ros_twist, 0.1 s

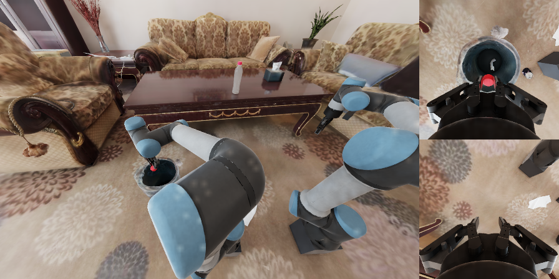R 460 -360 472, 0 -1 -100, -58 82 -1, 51. L 296 644 360, 0 1 -100, -59 -81 -1, 28. Camera -164 346 972, 74 -3 -68, -3 -100 1

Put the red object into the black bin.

right_twist: {linear: {x: 0.000, y: 0.000, z: 0.000}, angular: {x: 0.00, y: 0.00, z: 0.00}}
right_gripper: {position: 0.051}
left_twist: {linear: {x: 0.003, y: -0.016, z: -0.230}, angular: {x: -0.08, y: 0.11, z: 0.00}}
left_gripper: {position: 0.000}
